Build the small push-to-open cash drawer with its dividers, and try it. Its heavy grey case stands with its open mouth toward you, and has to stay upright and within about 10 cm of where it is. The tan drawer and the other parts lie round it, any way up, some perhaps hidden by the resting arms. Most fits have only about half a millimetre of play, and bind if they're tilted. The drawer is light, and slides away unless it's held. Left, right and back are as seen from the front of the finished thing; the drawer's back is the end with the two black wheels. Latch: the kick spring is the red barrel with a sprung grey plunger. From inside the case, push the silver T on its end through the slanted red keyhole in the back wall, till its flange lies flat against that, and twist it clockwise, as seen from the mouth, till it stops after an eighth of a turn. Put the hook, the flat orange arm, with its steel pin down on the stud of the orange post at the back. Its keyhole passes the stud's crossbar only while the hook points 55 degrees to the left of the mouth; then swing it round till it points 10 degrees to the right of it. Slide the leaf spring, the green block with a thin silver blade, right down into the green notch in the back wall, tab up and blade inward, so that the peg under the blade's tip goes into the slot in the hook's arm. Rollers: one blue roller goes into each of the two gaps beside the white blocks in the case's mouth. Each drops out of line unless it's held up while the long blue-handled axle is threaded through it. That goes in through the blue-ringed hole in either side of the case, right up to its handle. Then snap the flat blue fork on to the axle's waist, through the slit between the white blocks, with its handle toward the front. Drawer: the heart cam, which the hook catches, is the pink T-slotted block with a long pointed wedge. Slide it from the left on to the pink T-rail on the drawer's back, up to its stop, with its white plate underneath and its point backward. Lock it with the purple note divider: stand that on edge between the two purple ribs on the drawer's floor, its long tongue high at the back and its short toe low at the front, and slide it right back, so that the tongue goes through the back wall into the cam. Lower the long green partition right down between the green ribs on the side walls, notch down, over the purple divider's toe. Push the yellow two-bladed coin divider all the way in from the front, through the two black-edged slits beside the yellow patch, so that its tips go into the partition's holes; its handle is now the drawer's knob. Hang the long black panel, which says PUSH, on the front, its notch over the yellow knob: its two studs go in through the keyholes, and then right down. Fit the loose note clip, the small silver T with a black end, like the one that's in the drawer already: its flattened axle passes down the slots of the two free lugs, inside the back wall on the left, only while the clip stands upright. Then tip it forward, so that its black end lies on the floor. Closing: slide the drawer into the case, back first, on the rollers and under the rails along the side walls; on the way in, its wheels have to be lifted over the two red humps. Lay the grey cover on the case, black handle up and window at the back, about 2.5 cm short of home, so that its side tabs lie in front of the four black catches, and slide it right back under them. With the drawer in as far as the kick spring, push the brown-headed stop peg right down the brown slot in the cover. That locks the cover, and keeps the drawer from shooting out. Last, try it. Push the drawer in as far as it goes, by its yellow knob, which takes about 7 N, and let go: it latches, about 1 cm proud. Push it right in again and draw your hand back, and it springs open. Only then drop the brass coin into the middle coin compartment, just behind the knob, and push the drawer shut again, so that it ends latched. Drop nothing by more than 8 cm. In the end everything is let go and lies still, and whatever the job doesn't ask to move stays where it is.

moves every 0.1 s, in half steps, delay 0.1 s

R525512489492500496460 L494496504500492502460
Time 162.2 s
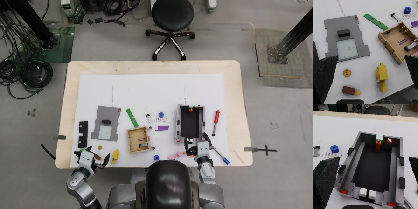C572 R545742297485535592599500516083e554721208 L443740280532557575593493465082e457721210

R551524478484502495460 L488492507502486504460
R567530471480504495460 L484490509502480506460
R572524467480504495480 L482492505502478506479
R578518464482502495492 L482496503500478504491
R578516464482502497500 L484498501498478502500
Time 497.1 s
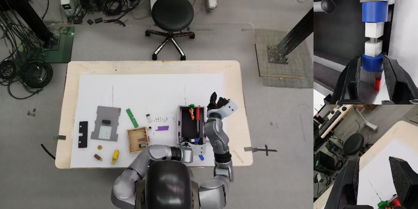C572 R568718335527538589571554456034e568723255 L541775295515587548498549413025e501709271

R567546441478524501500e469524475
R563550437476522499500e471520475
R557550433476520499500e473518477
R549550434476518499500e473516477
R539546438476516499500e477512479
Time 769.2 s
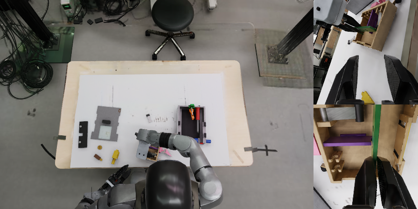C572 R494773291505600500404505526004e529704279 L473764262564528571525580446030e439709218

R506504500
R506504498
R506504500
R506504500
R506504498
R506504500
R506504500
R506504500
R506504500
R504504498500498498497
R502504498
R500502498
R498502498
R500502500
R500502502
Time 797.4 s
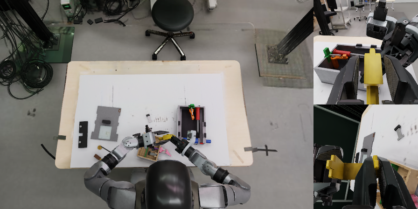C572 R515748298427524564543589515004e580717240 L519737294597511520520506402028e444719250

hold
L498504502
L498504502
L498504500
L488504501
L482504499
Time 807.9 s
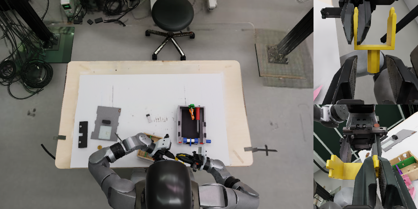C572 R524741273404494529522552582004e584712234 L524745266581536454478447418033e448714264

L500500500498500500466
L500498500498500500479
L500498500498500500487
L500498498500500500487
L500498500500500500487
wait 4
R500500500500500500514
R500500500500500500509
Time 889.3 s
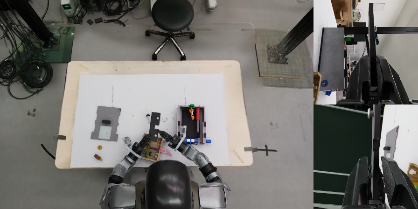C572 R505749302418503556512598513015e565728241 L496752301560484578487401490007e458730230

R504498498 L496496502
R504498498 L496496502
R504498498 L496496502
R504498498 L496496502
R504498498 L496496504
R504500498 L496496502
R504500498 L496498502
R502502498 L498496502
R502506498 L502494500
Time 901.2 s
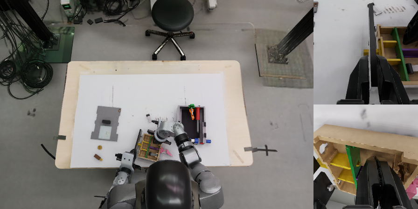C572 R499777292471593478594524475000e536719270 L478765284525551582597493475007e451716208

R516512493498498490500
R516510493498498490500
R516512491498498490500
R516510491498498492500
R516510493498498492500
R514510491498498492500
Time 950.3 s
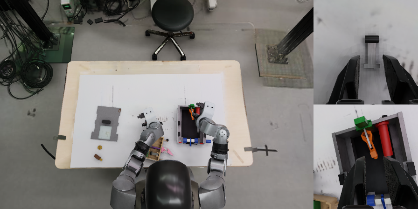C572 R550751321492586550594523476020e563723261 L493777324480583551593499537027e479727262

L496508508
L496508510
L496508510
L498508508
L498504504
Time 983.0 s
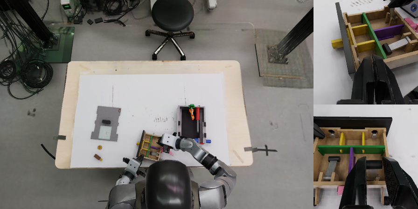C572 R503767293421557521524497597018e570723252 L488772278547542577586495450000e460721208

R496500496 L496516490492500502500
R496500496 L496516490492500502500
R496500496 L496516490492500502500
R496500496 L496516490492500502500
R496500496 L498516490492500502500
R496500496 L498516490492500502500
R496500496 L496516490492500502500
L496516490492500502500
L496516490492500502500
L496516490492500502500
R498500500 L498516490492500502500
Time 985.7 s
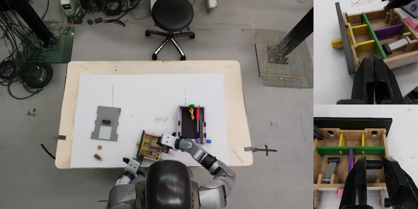C572 R503767293421557522524496597018e569723252 L488772278547542577586495450000e459721208

L496514490492500502500
L496514490492500502500
L496516490492500502500
L495518488492500502500
L495518488492500502500
L498516490492500502500
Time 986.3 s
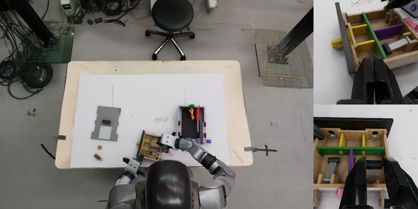C572 R502767293420557521523497597018e569723253 L488772278547542577586495450000e459721208

L498516490492500502500
L498516490492500502500
L496516490492500502500
L496516490492500502500
L496516490492500502500
L498516490492500502500
L498516490492500502500
L498516490492500502500
L496516490492500502500
R498500500 L496516490492500502500
R496500500 L496516490492500502500
R494500500 L496516490492500502500
R494502500 L498516490492500502500
R494502500 L498516490492500502500
R496502500 L498516490492500502500
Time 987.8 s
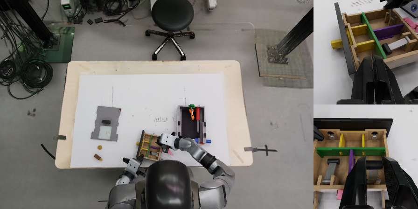C572 R502767293420557521523497597018e569723253 L488772278547542577587495450000e459721208

R496502498 L496516490492500502500
L496516490492500502500
L498516490492500502500
L498516490492500502500
L498516490492500502500
L498516490492500502500
L496516490492500502500
L496516490492500502500
L498516490492500502500
L498516490492500502500
L498516490492500502500
L498516490492500502500
L496516490492500502500
R500502500500500500514 L496516490492500502500
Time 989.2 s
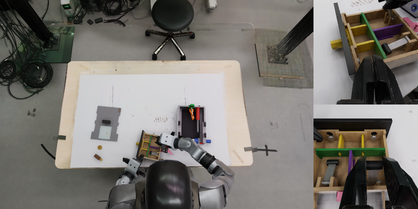C572 R501767293420556521524497597018e568724253 L488772278547542577587495450000e459721208

R498502502 L498516490492500502500
R500500506500502500496 L498516490492500502500
R506500510502502500489 L498516490492500502500
R506500508502502500492 L496516490492500502500
R504500504 L496516490492500502500
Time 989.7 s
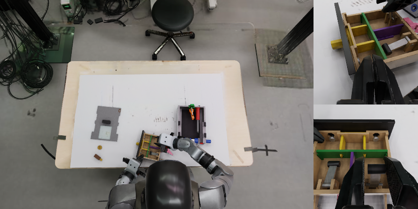C572 R500768293420556521523497597022e567724253 L488772278547542577587495450000e459721208

R504500504 L498516490492500502500
R504500504 L498514490492500502500
R504500504 L498516490492500502500
R504500504 L496516490490500502500
R504500504 L495516488490500502500
R504500502 L495516488492500502500
R504500502 L495516488492500502500
R504500502 L498516490492500502500
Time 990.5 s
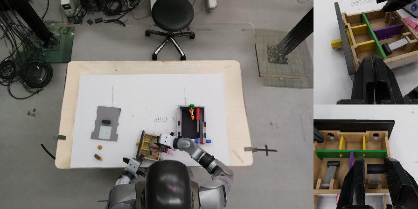C572 R500768293420556520523497597021e567724253 L488772278547543577587495450000e459721208

R504500504 L498516490492500502500
R504498504 L496516490492500502500
R502498502 L496516490492500502500
L498516490492500502500
L498516490492500502500
R500498500 L498516490492500502500
L496516490492500502500
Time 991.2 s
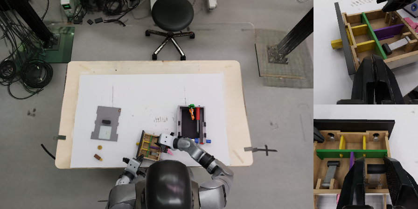C572 R500768293420556520523497597021e567724253 L488772278547543577586495450000e459721208

R498498500 L496516490492500502500
L496516490492500502500
L498516490492500502500
L498516490492500502500
L496516490492500502500
L496516490492500502500
L496516490492500502500
L498514490492500502500
L498514490492500502500
L496516490492500502500
L496516490492500502500
L496516490492500502500
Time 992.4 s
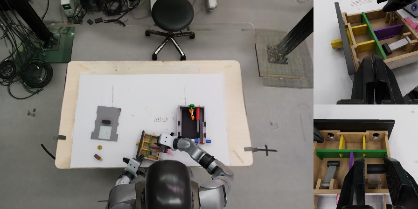C572 R500767293420556521523497597021e568724253 L488772278547543577587495450000e459721208

L498516490492500502500
L498516490492500502500
R500500502 L496516490492500502500
R500500504 L496516490492500502500
R502500506 L496516490492500502500
R502500508 L498516490492500502500
R502500508 L498516490492500502500
R502500508 L496516490492500502500
R502500508 L496516490492500502500
R500500508 L496516490492500502500
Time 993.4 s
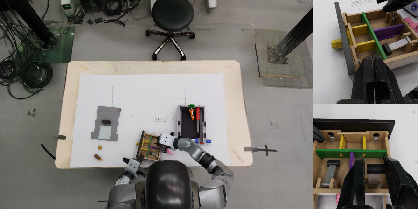C572 R500767293420556520522497597020e567724253 L488772278547543577587495450000e459721208

R502500508 L496514490492500502500
R502500508 L498514490492500502500
R502500508 L498516490492500502500
R502500508 L496516490492500502500
R502500508 L496516490492500502500
R502500508 L496516490492500502500
R502500508 L496516490492500502500
R504500506 L496516490492500502500
R504500506 L498516490492500502500
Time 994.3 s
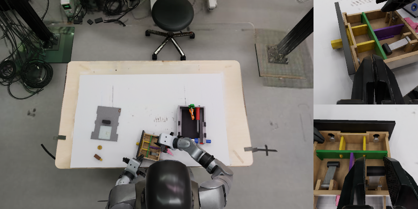C572 R500768293420556520522498597020e567724254 L488772278547543577587495450000e459721208

R502498506 L498516490492500502500
R500500502500500500480 L496516490492500502500
R498502498500500500480 L496516490492500502500
R498502498500500500483 L496516490492500502500
R500502498500500500483 L496514490492500502500
R500502498500500500483 L498514490494500502500
L496516490492500502500
L496516490492500502500
L498516490492500502500
L496516490492500502500
L496516490492500502500
L496516490492500502500
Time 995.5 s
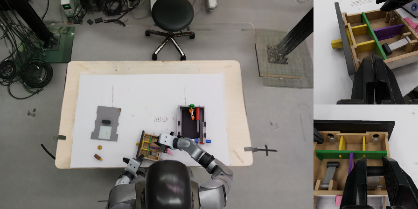C572 R500767293419556520522497597017e567724254 L488772278547543577587495450000e459721208

L498516490492500502500
L498516490492500502500
L496514490492500502500
L496514490492500502500
L496516490492500502500
R500500500498500504490 L496516490492500502500
R500498500498500508490 L495518488492500502500
R500498500497500512490 L498516490492500502500
R500496500495500512490 L498514490492500502500
R500498500494502508490 L498516490492500502500
L496516490492500502500
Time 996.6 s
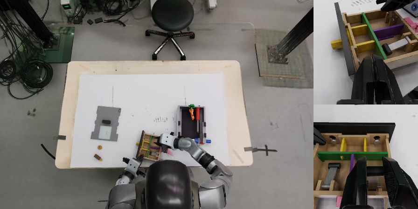C572 R500767293416551519522500598017e567724253 L488772278547543577587495450000e459721208

L496516490492500502500
L496514490494500502500
L496516490492500502500
L498514490492500502500
L498516490492500502500
L496516490492500502500
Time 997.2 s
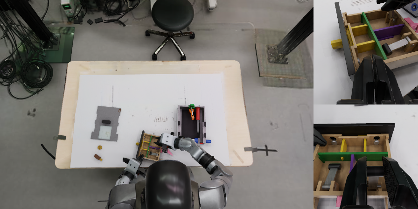C572 R500767293416551519522501597017e567724253 L488772278547543577587495450000e459721208

L496516490492500502500
L498514490492500502500
L498516490492500502500
L496516490492500502500
L496516490492500502500
L496516490492500502500
R498500500502500498490 L498516490492500502500
L498516490492500502500
R500500502504498496490 L496516490492500502500
L496516490494500502500
L496516490494500502500
L496514490492500502500
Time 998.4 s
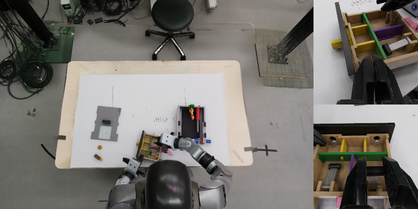C572 R500767293416551519523501597017e567724253 L488772278547543577587495450000e459721208

L498514490492500502500
L498516490492500502500
L496516490492500502500
L496516490492500502500
L498516490492500502500
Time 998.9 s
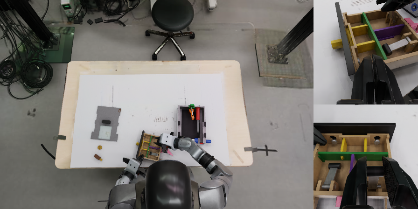C572 R500767293416552519522500598017e567724253 L488772278547543577587495450000e459721208

L498516490492500502500
L496516490492500502500
L496516490492500502500
L496516490492500502500
L498514490492500502500
L498514490492500502500
L496516490492500502500
L496516490492500502500
R500498502502502502490 L496516490492500502500
L498516490492500502500
L498516490492500502500
L496516490492500502500
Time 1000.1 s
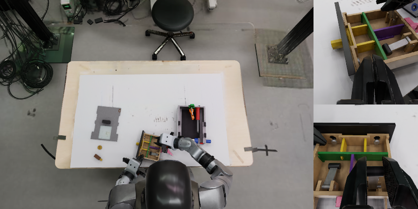C572 R500767293416552519522499598017e567724253 L488772278547543577587495450000e459721208

L496516490492500502500
L496516490492500502500
L496516490492500502500
L498516490492500502500
L498514490492500502500
L496514490492500502500
L496516490492500502500
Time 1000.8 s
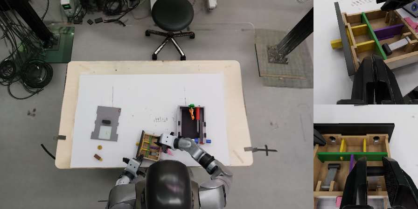C572 R500767293416551520522499597017e567724253 L488772278547543577587495450000e459721208

L495516488492500502500
L495516488492500502500
L498516490492500502500
R500502500500500500509 L498516490492500502500
R498502500 L496516490492500502500
L496516490492500502500
L496516490492500502500
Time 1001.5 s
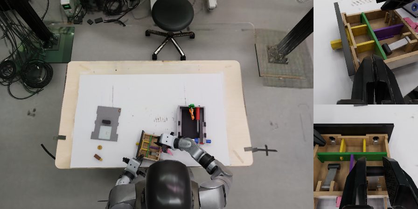C572 R500767293416551520522499597018e567724253 L488772278547543577587495450000e459721208

L498514490494500502500
L498514490494500500500
L496514490494500502500
L496514490492500502500
L498516490492500502500
L498516490492500502500
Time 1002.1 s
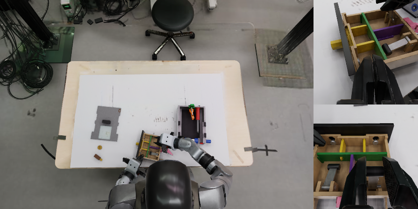C572 R500767293416551520522499597018e567724253 L488772278547542577587495450000e459721208

L495516488492500502500
L496516490492500502500
L496516490492500502500
L496516490492500502500
L498514490492500502500
R500500500500498502500 L498514490492500502500
R498500502500494504500 L496516490492500502500
L495516488492500502500
R496500502 L495516488492500502500
L498516490492500502500
L498516490492500502500
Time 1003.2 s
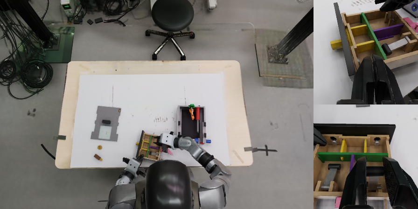C572 R499767293415550517519499598018e566724254 L488772278547543577587495450000e459721208

L496516490492500502500
L496516490492500502500
L496516490492500502500
L496514490492500502500
L498514490492500502500
L498516490492500502500
L495516488492500502500
L495516488492500502500
L496516490492500502500
L496516490492500502500
L496516490492500502500
L498514490492500502500
R498498500 L498514490492500502500
R496498500 L496516490492500502500
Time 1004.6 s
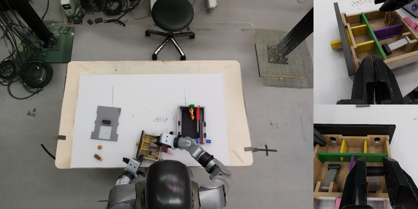C572 R499767293415550517519499598018e566725254 L488772278547543577587495450000e459721208

R496500500 L495516488492500502500
R496500500 L495516488492500502500
L496516490492500502500
L496516490492500502500
L498516490492500502500
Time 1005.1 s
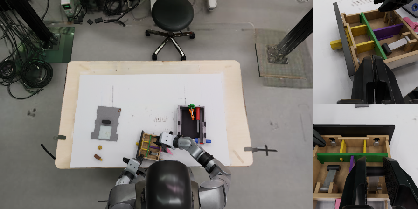C572 R499767293415549518520499598018e566725254 L488772278547543577587495451000e459721208

L498516490492500502500
L498514490494500502500
L496516490492500502500
L498514490492500502500
L498514490492500502500
L495516488492500502500
L495516488492500502500
L495516488492500502500
L496516490494500502500
R500498500498498498500 L496516490492500502500
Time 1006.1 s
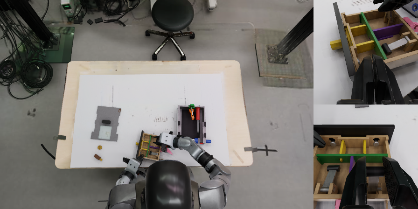C572 R499767293415549518520499598018e565725254 L488772278547543577587495451000e459721208

R500496500498496498500 L498514490492500502500
R498496500 L498514490492502502500
R496496500 L495516488492500502500
R496498500 L495516488492500502500
R496498500 L496516490492500502500
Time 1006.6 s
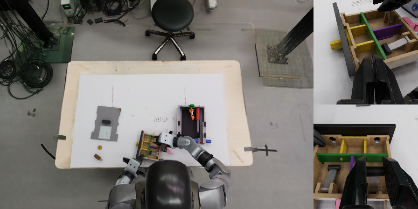C572 R498767293415551516518500598018e565724255 L488772278547543577587495451000e459721208

R494500500 L498514490492500502500
R494500500 L498516490492500502500
R494500500 L495516488492500502500
L495516488492500502500
L498516490492500502500
L498516490492500502500
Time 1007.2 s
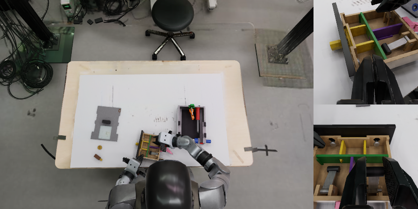C572 R498768294415551516519500598018e565725255 L488772278547543577587495451000e459721208

L496516490492500502500
L498516490492500502500
L496516490492500502500
L498514490494500502500
L498516490492500502500
L498514490492500502500
L498514490492502502500
L495516488492502502500
L495516488492500502500
L496516490492500502500
L498514490494500500500
R500502500500500500514 L498516490492500500500
R498502500 L498514490492500500500
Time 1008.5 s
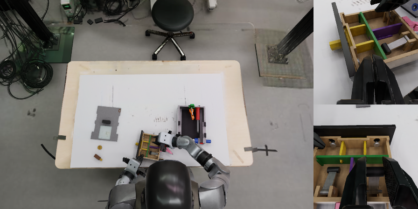C572 R497767293415550516518500598020e564725255 L488772278547543577587495450000e459721208

R502506504500502498496 L498514490492500502500
R510512506500504494490 L498516490492500502500
R510512504500504494495 L495516488492500502500
R512510503 L495516488492500502500
R510510504 L498516490492500502500
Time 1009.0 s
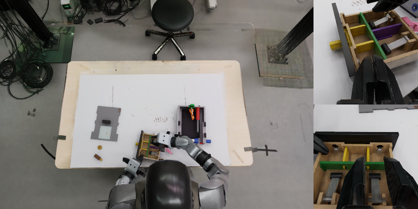C572 R495766293413548515517500599021e564725255 L488772278547543577587495450000e459721208

R512512503 L498516490492500502500
R512512503498502494500 L496516490492500502500
R512512503498502494500 L496516490492500502500
R512512505498504494500 L498516490492500502500
R512512505498504494500 L498516490492500502500
R512512503498504494500 L498516490492500502500
R512512505498504494500 L498516490492500502500
R512512505500504496500 L498516490492500502500
R512512503 L495516488492500502500
R512510505 L498516490492500502500
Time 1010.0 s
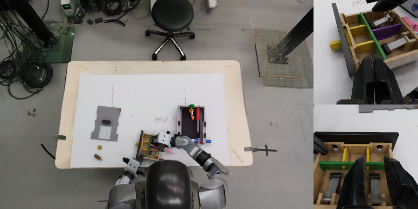C572 R495766293414548515517500599021e564725255 L488772278547543577587495450000e459721208

R512512503498504494500 L498516490492500502500
R512512503498504494500 L498516490492500502500
R512512503498504494500 L498516490492500502500
R512510503498504494500 L496516490492500502500
R512510503498504494500 L497516488492500502500
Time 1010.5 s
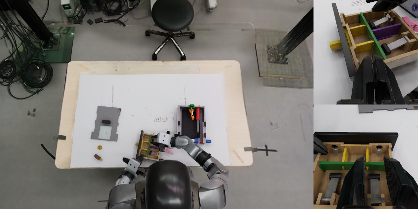C572 R495766293413548515517500599021e564725255 L488772278547543577587495450000e459721208

R508496502500502496491 L498502494496500502500
R504484502500502498491 L498486498498500502500
R510470502500502500494 L496472494500500500500
R520466503 L494458492504500500500
R522480509497504484500 L470448495506494500500
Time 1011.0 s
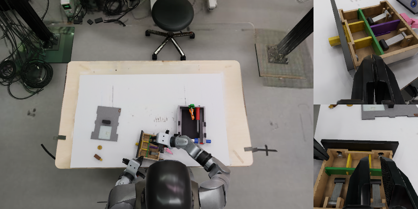C572 R494762292413547514515499599012e565724256 L487771275546547575587494450000e458719206

R519498513493504472500 L446442499506488502500
R517508513493504474500 L456456504506490500500
R513518513493506472500 L451460514504488500500
R511524516494506468500 L437462521502486502500
R511524520494506468500 L431464517500484504500
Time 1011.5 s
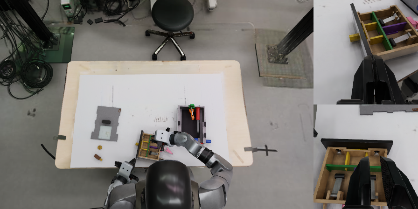C572 R495759294420558512515499599012e566722260 L477765273540550577590495456000e455712202

R509524518494506468500 L429460519500482504500
R511528520494506466500 L425456522500482504500
R511526520494506466500 L429456521502484504500
R517530521494508464500 L429450525504484504500
R517530523494510462500 L429446523504484504500
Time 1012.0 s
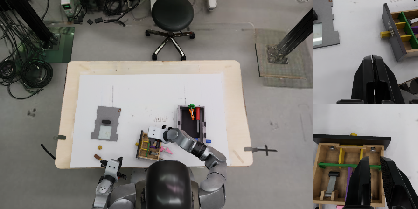C572 R493762296432573510514500599012e560719267 L462760274528555578595497468000e450705201

R517528523496510464500 L433444523504486504500
R517526523496508464500 L433440527504486502500
R517524523496508466500 L437438529504486502500
R519524527498508466500 L441438527504488502500
R523520523499508476500 L461452522506492502500
